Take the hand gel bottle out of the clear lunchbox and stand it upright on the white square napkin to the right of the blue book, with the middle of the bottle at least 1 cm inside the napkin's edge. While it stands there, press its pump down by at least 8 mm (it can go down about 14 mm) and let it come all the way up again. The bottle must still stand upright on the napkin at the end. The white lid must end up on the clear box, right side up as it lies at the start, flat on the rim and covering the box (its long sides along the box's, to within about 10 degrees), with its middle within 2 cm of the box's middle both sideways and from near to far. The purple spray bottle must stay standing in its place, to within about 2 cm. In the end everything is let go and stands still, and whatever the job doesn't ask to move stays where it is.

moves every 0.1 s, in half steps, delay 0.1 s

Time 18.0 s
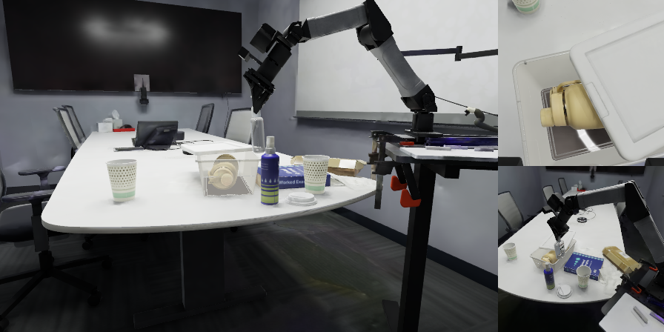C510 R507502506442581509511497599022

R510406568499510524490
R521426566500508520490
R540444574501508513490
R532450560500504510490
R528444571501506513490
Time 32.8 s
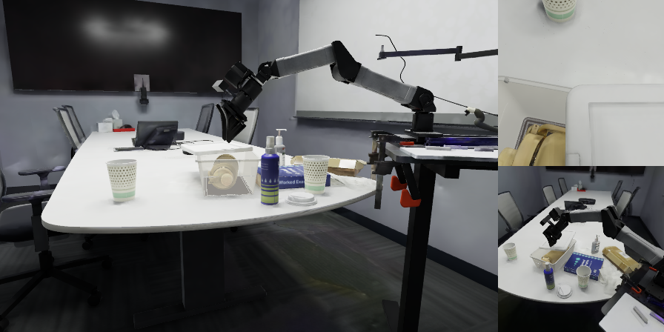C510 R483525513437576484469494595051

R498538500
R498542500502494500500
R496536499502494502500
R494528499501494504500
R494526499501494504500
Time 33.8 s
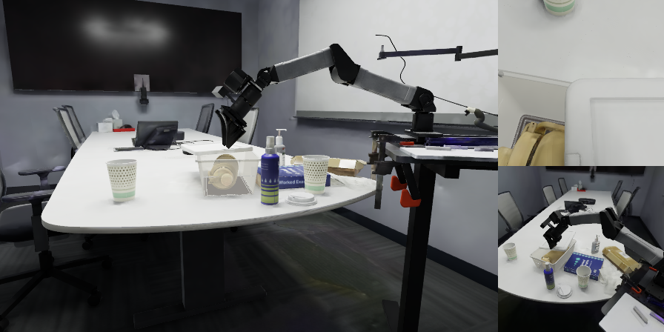C510 R482530513437576484469495595051

R500518498
R500512498
R500506498
R500504498
hold
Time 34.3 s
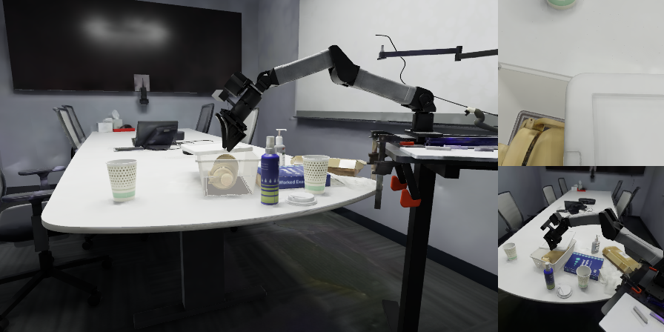C510 R483533513438576484467493594051

hold
hold
hold
hold
R502502500500500500460
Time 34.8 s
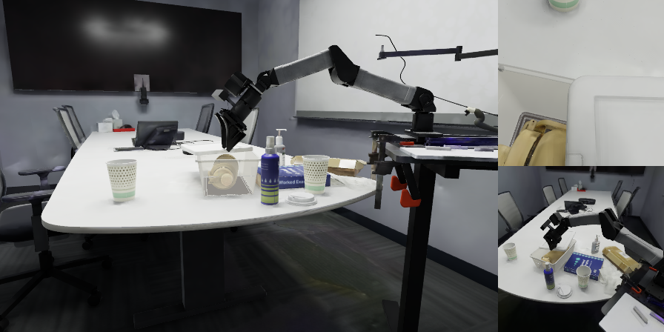C510 R482532513437576483466494594051

R502502500500502500460
R500500500500500500464
R502496502500502500477
R504496503500502498477
R504496501498502498477
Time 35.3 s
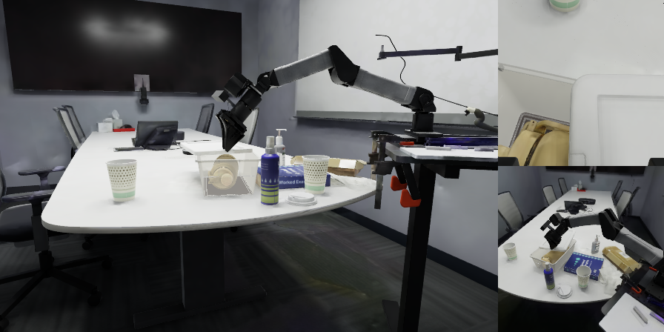C510 R482533513437576482466493594024

R506462501500502502490
R508430500499502506490
R510408471499510504490
R506384442499518504490
R497384418501524506490
R492384400501526506490
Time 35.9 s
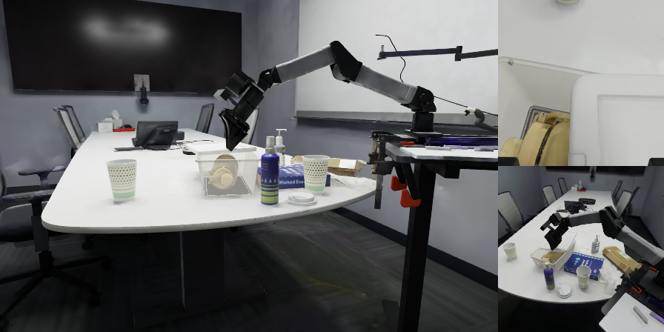C510 R486532509440578484469496595024

R486386403502528509490
R481400445502524511490
R491460476505524505490
R514526493506522493490
R520562504507520487490
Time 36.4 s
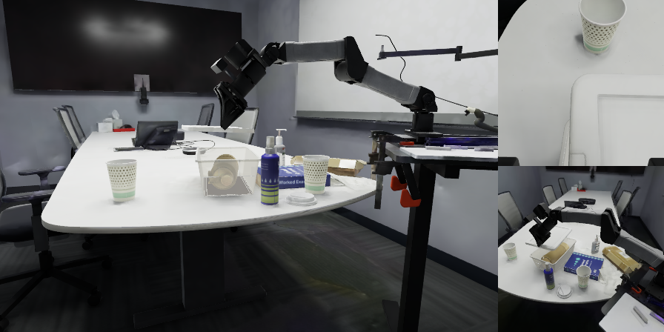C510 R483515488434574487477496597024

R515558499506516489490
R496520497504512501490
R489500492505508507490
R486490489504506511490
R486492491504506511490
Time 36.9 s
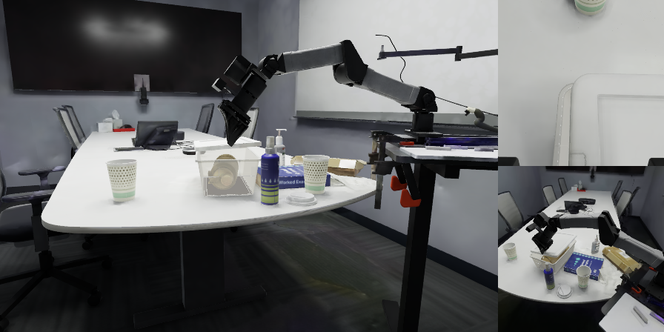C510 R487527489441580492482497598024

R483486492504506511490
R475470493503506517490
R477474493501506515490
R477476493501506515490
R481468494501506513490
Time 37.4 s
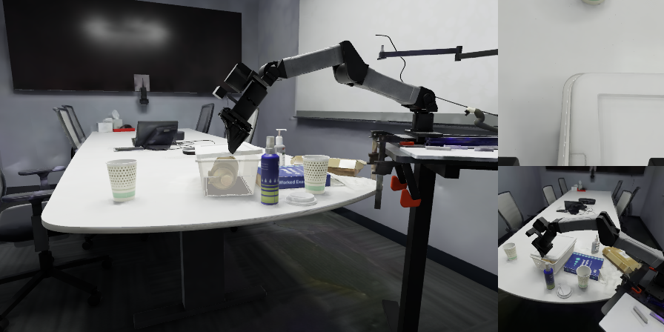C510 R488531487441581493482496598024

R480468496501504513490
R482468498503504513490
R482468498503504513490
R482466498502504511490
R486462499502504511490
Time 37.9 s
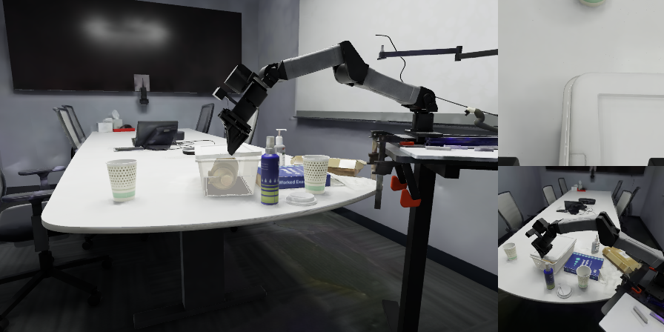C510 R487532487440580494483495598024

R485462501500502508490
R485464501500502508490
R486464499500500508490
R490470500499500506490
R494476499
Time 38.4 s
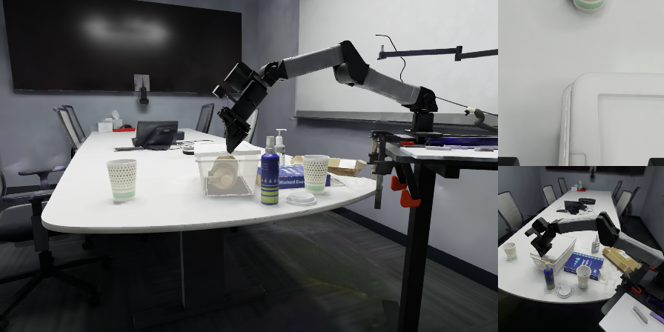C510 R486531487438579495484494599024

R496480499
R498484500
R500488500
R502496500
R504502501
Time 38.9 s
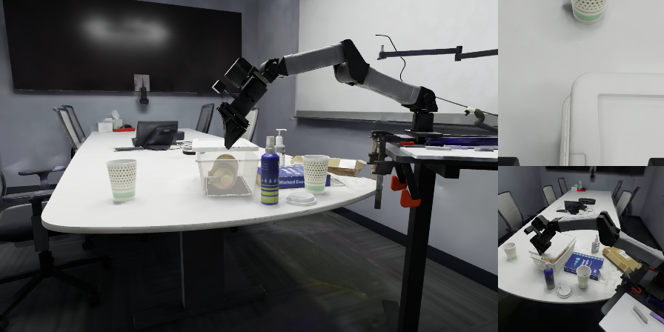C510 R485527486436577495484494599024

R506508501
R508512502
R506510501
R504510501
R504510501
R504510501
R504510501
R504508501
R504508501
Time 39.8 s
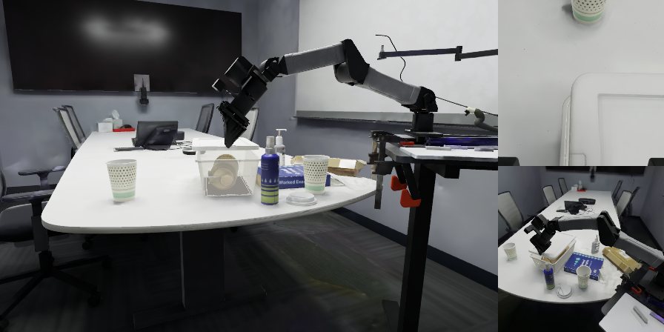C510 R485527486437577495484494599024

R500504500
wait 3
R504514493498500498490
R511530486497500493490
R514542482498500491490
R519554477498500489490
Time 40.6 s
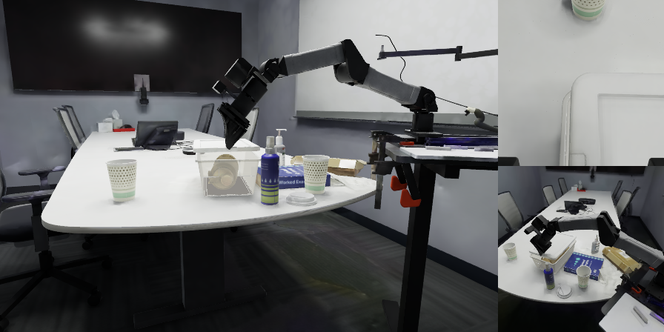C510 R486528486437578495485495599024

R521562478499500487490
R524572481501498486490
R526574483503498484490
R528576485504498482490
R530578486506498483490
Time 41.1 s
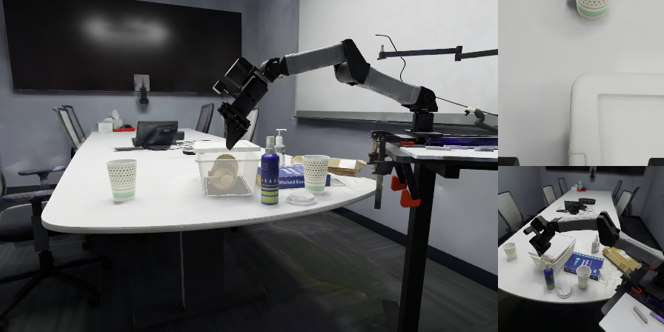C510 R486528484438578494485496599024

R528576485506498483490
R523568486505498485490
R520566490503500486490
R518562493502500488514
R519564496502500488511
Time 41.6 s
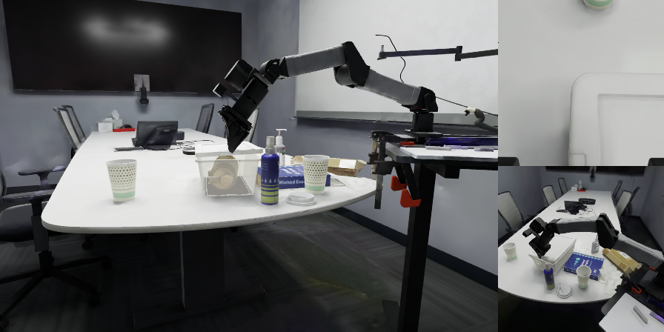C510 R488530483440580494484496599024

R519564496502500488510
R519564496502500488500
R519562496502500488500
R517556497502500488500
R513538499502500492500
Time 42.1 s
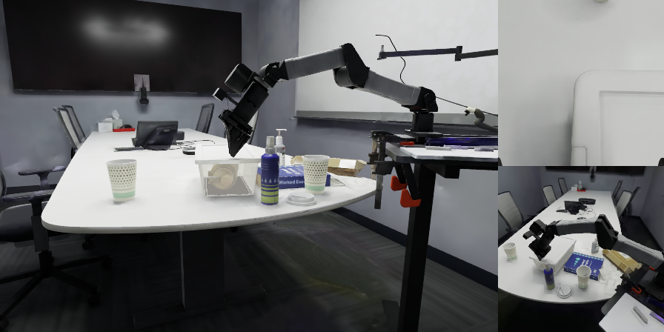C510 R489534482442582494484495599033

R504512501
R499482504500500502500
R491450502498500508500
R493418505498500508500
R497386505498500510500
R512358521498500510528
R523332536496500511528
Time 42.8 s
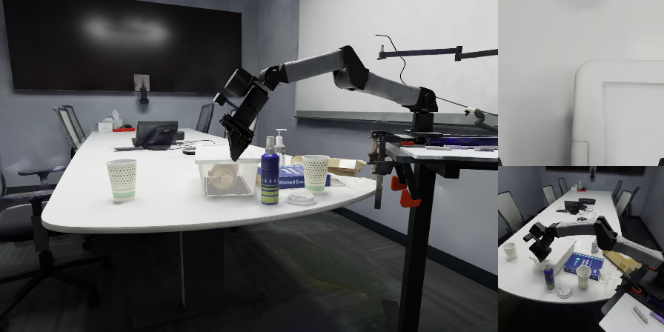C510 R491536482444583496484494599039

R510340531495500515516
R487360516495500522500
R487380524495500522500
R505398536497498516500
R503406533497498514500
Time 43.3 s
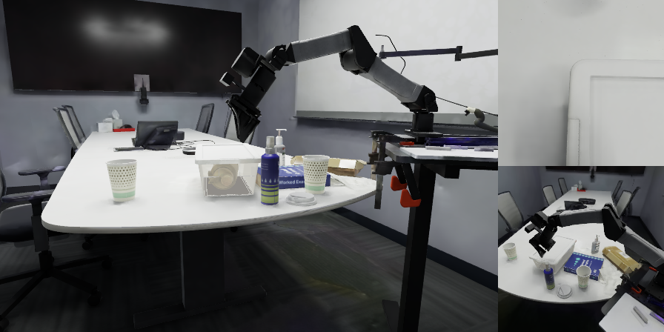C510 R497523485446584496484494599060

R483398525496498520500
R469398512495496523500
R473406504495494523500
R473406503495494523500
R473406503495494522500
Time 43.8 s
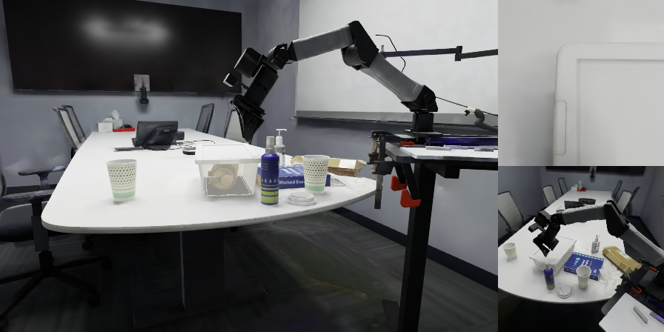C510 R499522488447585497486494599060

R473412503495496522500
R477430503496498518500
R483456503498500512500
R492484500
hold
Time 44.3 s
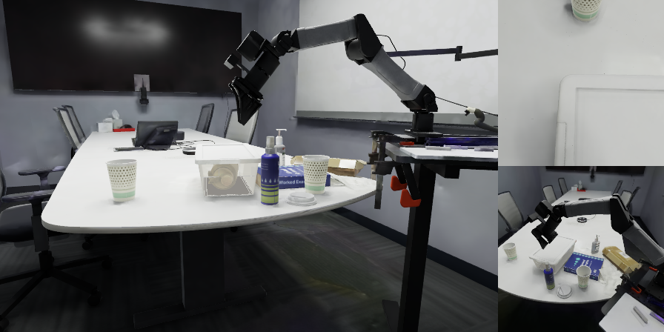C510 R495509489439579494484495599060

R500508498
R500508498
R502510498
R506518499
R510524500499500494500
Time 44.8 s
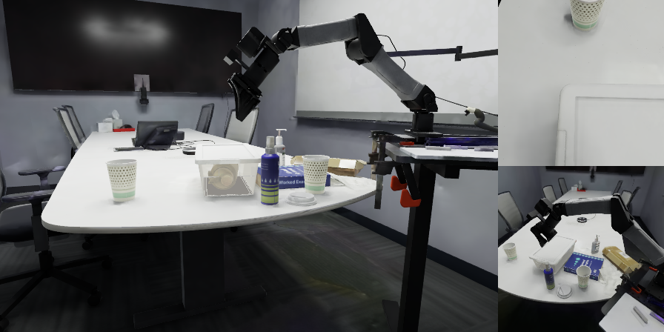C510 R494507489437578494484495599060

R510524500499500494500
R510522500501500494500
R510522502
R510522502
R508520502
R504512501
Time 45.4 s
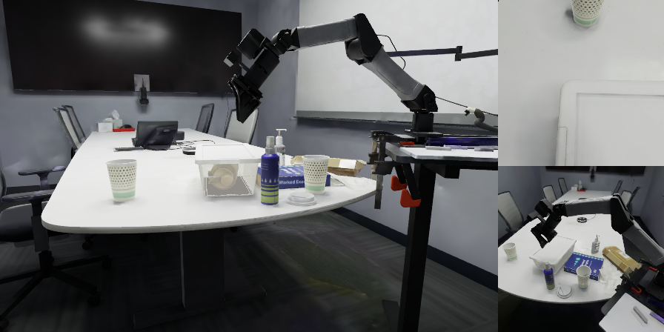C510 R495509489439579494484495599060

R500506500
R500506500
R500506500
R495522495500500500490
R488538489500502502490
R477564481501502504500
R468584475503502507505
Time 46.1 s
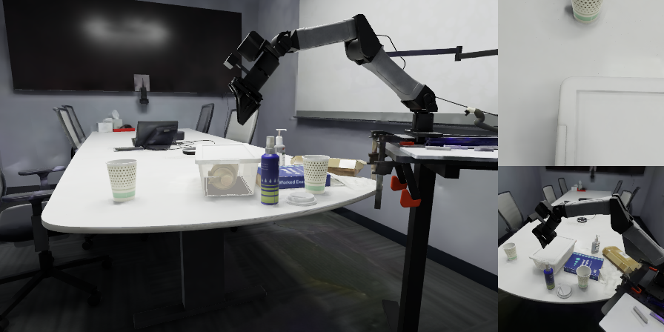C510 R495511489439579494484495599049

R469574473503502507500
R470564469502502509500
R468544469501504513500
R461526471501504516500
R460512477498506518500
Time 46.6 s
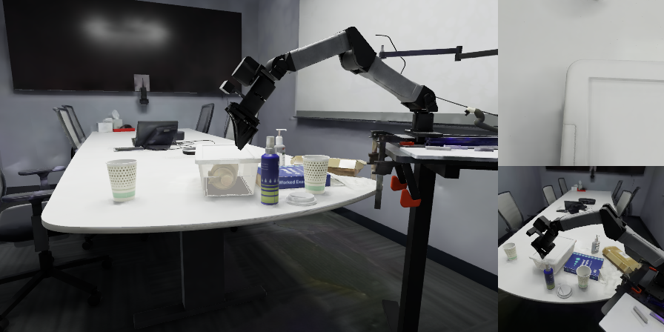C510 R493529485441581495483494598050

R463506482498504518500
R466498487499504516500
R469496490499504516500
R476502489499504512500
R480502490500504510500
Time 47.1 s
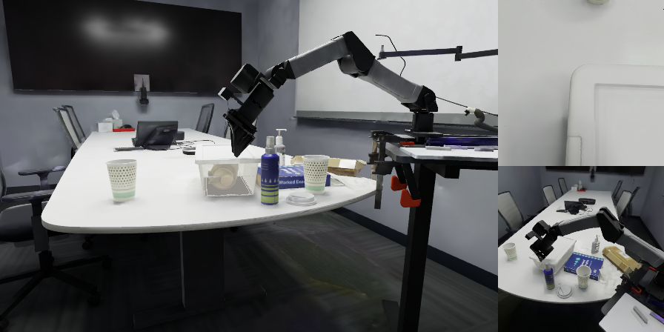C510 R491532484438578495484493598050

R486510491500504508500
R488514491501504506500
R488516489499504506500
R490516490499504506500
R492512490499502506500
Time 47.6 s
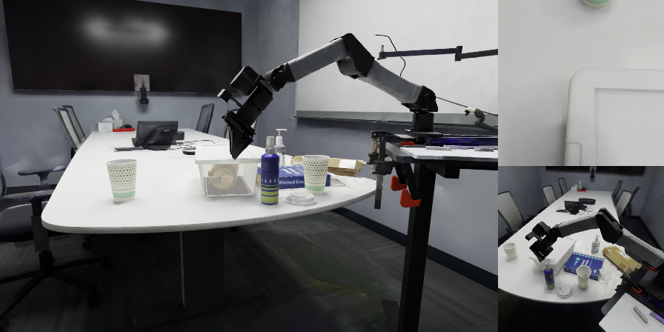C510 R489534484437577495484493599050

R492504490501502506500
R492500490501502506500
R489496492501502506500
R490498490501502506500
R493498492
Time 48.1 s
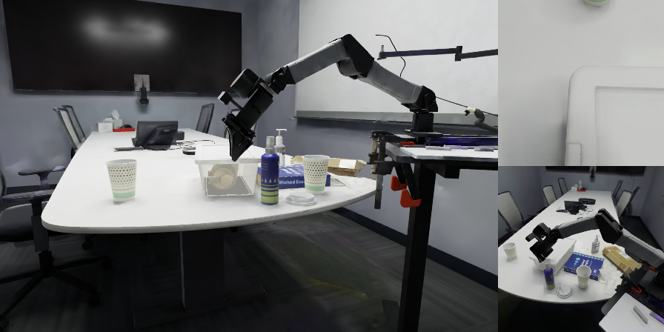C510 R489535483436577495484493599050

R495500495
hold
R500504502
R501506504
R502504502
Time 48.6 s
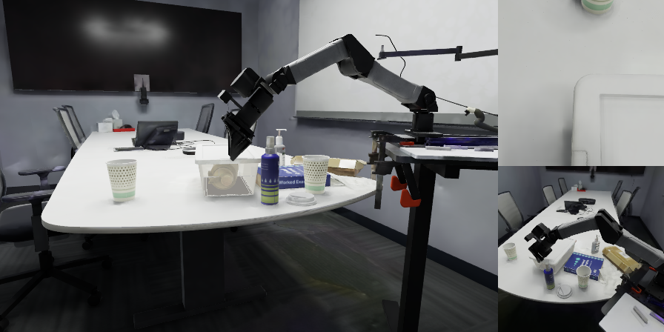C510 R488535482434575496485493599050

hold
hold
R500498502500500500460
R500498502500500500460
R500498502500500500464
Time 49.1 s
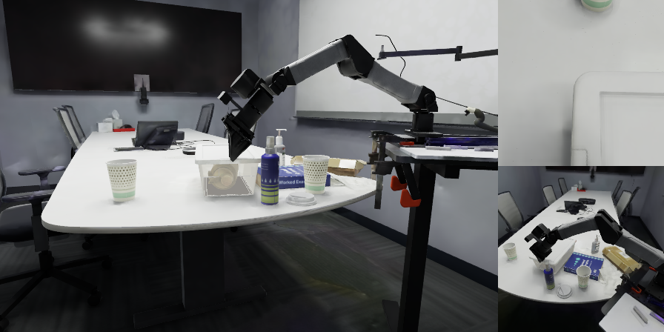C510 R488535482435576496485492599031

R500498500498500500477
R500498500498500498477
R500498500498500498477
R499498504
R498498510
R498498512
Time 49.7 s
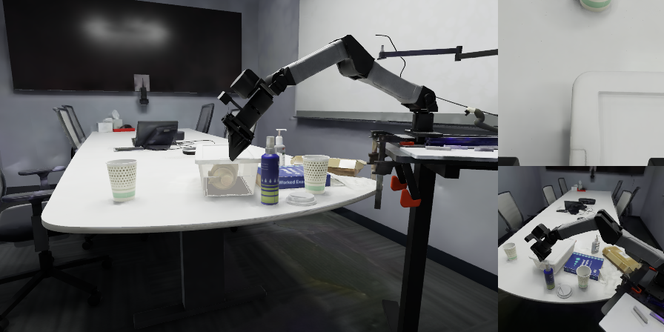C510 R488536482435576496486492599024

R498496512
R498498510
R498498508
R498498508500498500514
R498498508500498500511
R498498508500498500510
R499498506
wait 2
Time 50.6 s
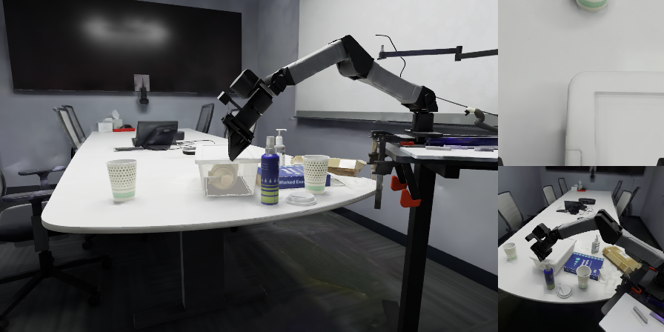C510 R488536484435576497486493599033

R501498496
R500498498
R494466499499500504500
R488436499498500510500
R489404502498500512500
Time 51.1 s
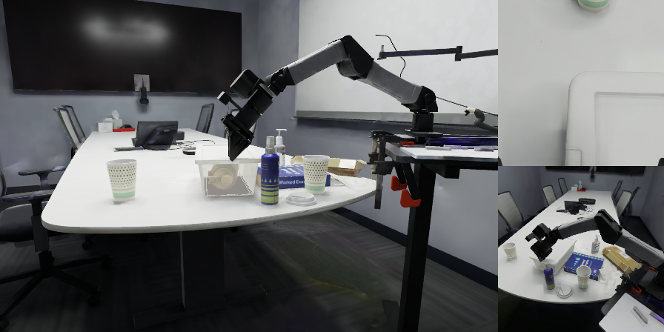C510 R488536484435576496485493599033

R493372503497500514500
R507346518497500514528
R505356517497500514528
R518360530498502512516
R525386536498502508500
R540410541
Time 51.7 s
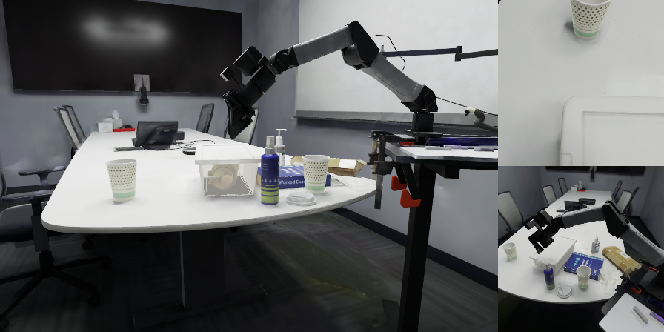C510 R489518486431572495486493599061

R531432529
R519446516
R511456504
R513464499
R511464498
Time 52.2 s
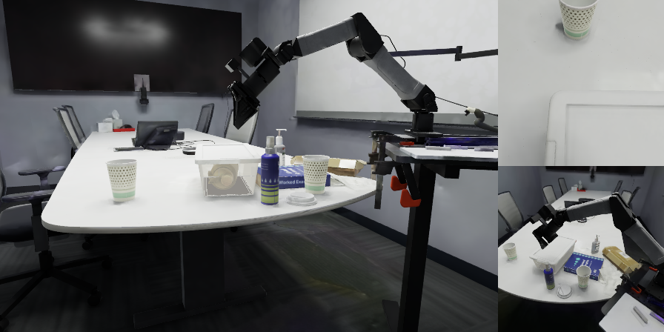C510 R492513491432573496486493599061

R511462498
R505458497
R500462498499500506500
R498478500
hold
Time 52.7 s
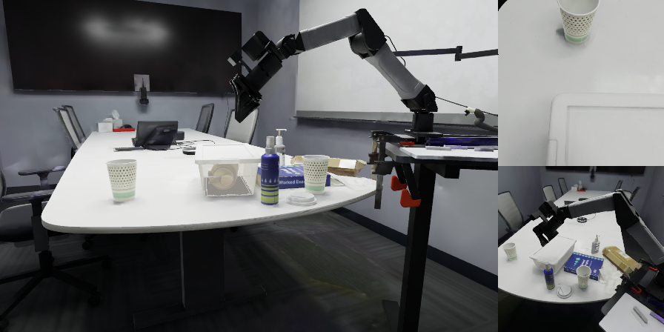C510 R493506491430571495486493599061

R502514500
R502516500
R502516500
R500514500
R500512500
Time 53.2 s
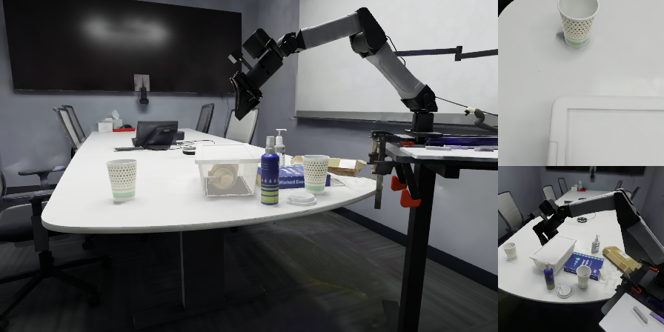C510 R493506491430571495486493599061

R500512500
R500512500
R500512500
R500512500
R500510500
R500512500
R500510500
R500510500
R500510500
R500508500
R500506502
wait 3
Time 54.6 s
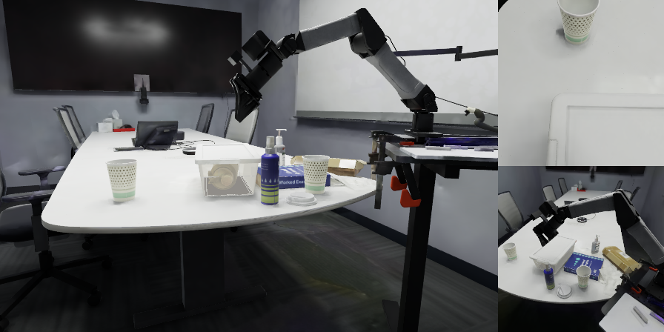C510 R493508491431572495486493599061

hold
R495518495502500498500
R490536488506500499500
R483560482511500496500
R474568476515502499500
R469550471514500503500
R471536472515500505500
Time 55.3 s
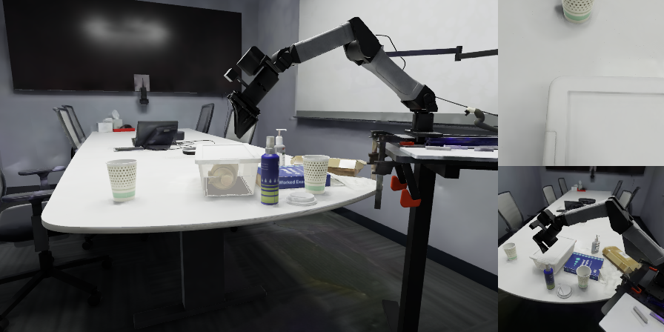C510 R493521490435576498486491599061

R470522477515500507500
R470516486514502509500
R477510493513502507500
R484510497509502506500
R486506499507500506500
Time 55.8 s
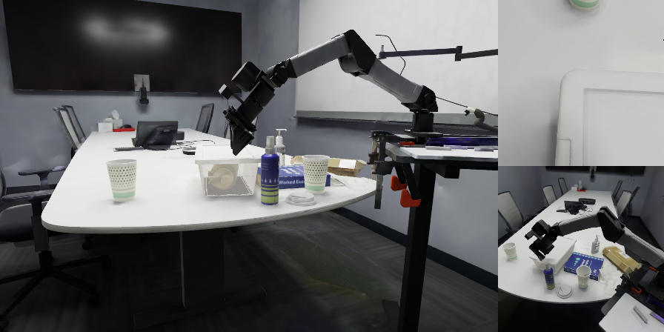C510 R490531486436577502485485598061

R486502497507500508500
R484500497507500508500
R483496494504500509500
R483498494504500509500
R481496492504500511500
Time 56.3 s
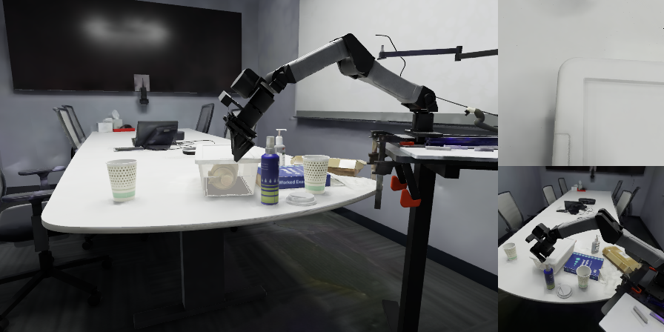C510 R491536487438578504486484598061

R479496492504500511500
R481496492504498511500
R483496492502498509500
R483492492502498509500
R485492493502498509500
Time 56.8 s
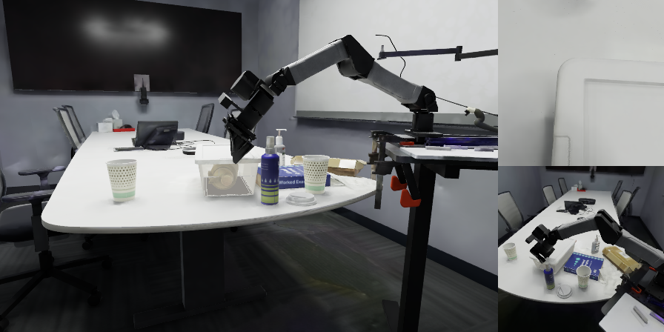C510 R490537487437577504486483598061

R485492493502498509500
R485492493502498509500
R489494494503500507500
R493494494
R496496497
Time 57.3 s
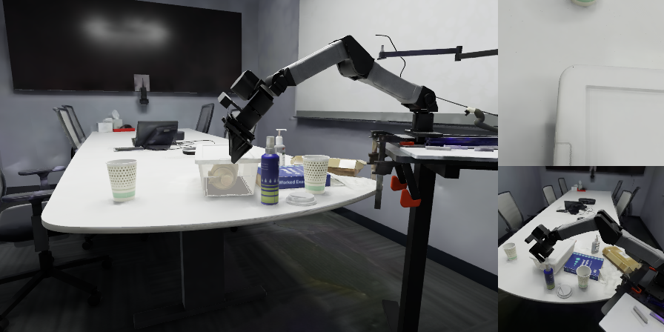C510 R489536486435576504486483597061

R496494499
R496494501
R497494504
R498494502
R498494502
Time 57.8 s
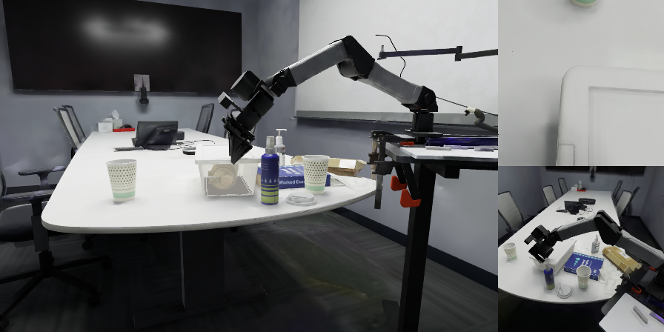C510 R489536485434575505486482597061

R498496502
R498494502
R498496502
R498496502
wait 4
R500500508
R499500512
R500500510
R499500512
R499500516
R499500516
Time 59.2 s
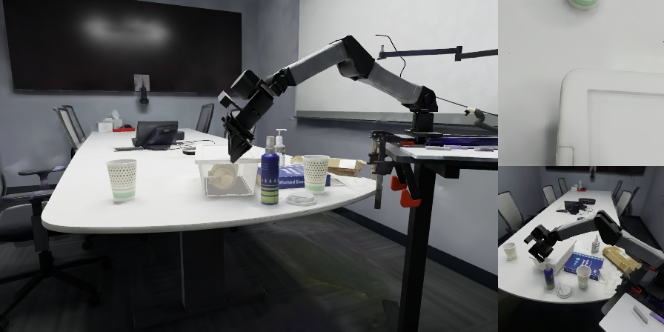C510 R488536486434575505486481597061

R498500518
R500500520
R501500515
R501502513
R502502511
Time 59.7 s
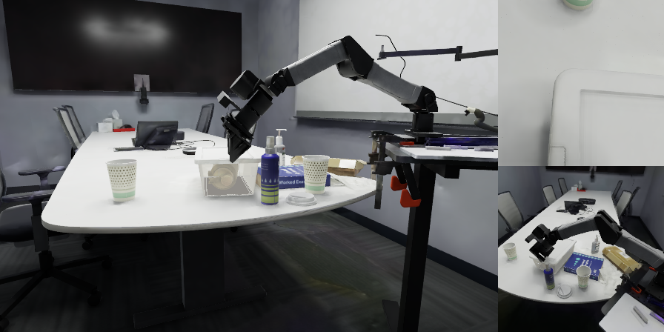C510 R487536488434575505486481597061

R502502511
R504502509
R504502509
R504502509
R504500509
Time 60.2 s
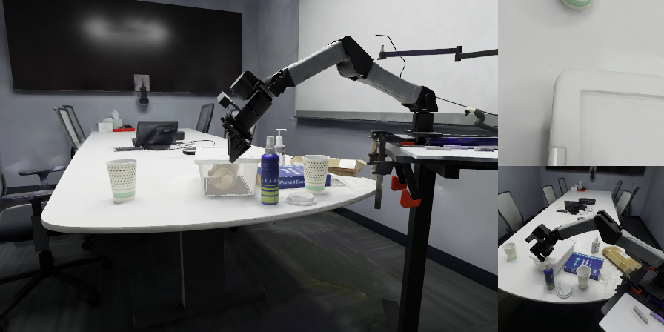C510 R487536488434575504486482597061

R503494507
R503490507
R501490504
R501490504
R501490504
R501492504
R501492504
R501492504
R501492504
R501492504
R501492504
R501492504
R500494502
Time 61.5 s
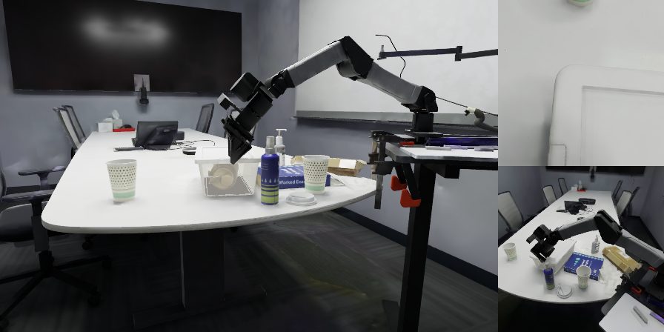C510 R488537489435575504485482597061

R498494502
R496494499
R496494499
R496494499
R496496499
R497494495500500502514
R498496489500500502514
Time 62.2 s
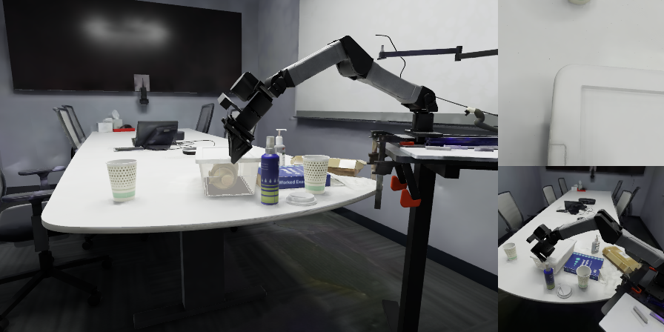C510 R488537489435576504485482597064

R499496484500500502507
R502500472
R496474469497496505500
R488444471496496511500
R489412473495498513500
R494390472495498513500
